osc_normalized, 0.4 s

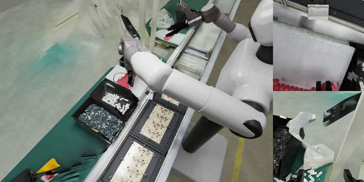R 468 -334 236, 77 24 -59, 28 -96 -3, 70. L 503 83 98, -8 5 -100, -35 93 7, 8. Camera 180 570 829, 30 -51 -81, -86 -51 0

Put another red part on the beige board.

[0.000, 0.000, 0.000, 0.000, 0.000, 0.000, -1.00, -0.178, -0.030, 0.009, -0.005, -0.021, 0.153, 1.00]
